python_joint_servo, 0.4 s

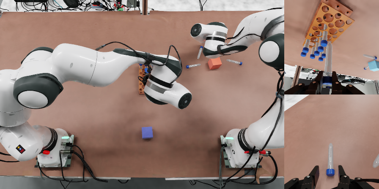R joints 5 38 12 -107 -71 124 133, 648 -485 59, 28 -65 -70, -91 -40 1, 42. L joints -43 36 -41 -97 68 90 43, 341 -6 212, 66 38 -65, -51 86 -1, 20. Camera -91 18 1045, 35 1 -94, 0 -100 -1
right.servo_j([0.093, 0.657, 0.213, -1.861, -1.231, 2.164, 2.328])
right.gripper.move(0.042)
left.servo_j([-0.752, 0.627, -0.719, -1.698, 1.188, 1.572, 0.743])
left.gripper.move(0.020)

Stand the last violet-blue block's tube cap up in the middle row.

right.servo_j([0.083, 0.693, 0.204, -1.846, -1.259, 2.186, 2.350])
left.servo_j([-0.765, 0.688, -0.705, -1.692, 1.215, 1.588, 0.703])
left.gripper.move(0.000)
